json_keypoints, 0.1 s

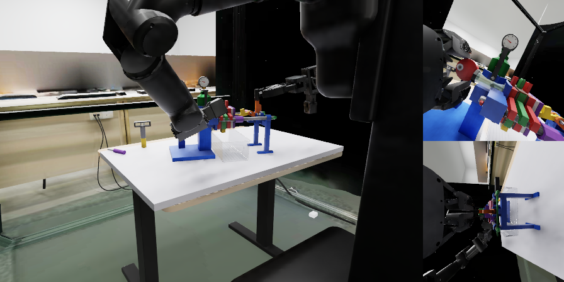R 325 -50 213, 38 90 -24, -92 39 1, 7. L 464 217 150, 92 -39 -1, -16 -37 -91, 64. Camera -407 690 313, 79 -55 -26, -57 -82 0
{"right": {"points": [279.7, -157.8, 242.1, 337.3, -55.6, 213.3, 312.3, -45.1, 213.4]}, "left": {"points": [353.8, 263.8, 150.8, 457.4, 201.3, 111.8, 471.2, 232.7, 188.3]}}

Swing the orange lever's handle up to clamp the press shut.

{"right": {"points": [282.1, -151.6, 242.5, 339.5, -49.4, 213.6, 315.1, -39.1, 213.7]}, "left": {"points": [353.6, 263.7, 150.8, 457.5, 201.9, 113.1, 470.8, 232.1, 187.0]}}
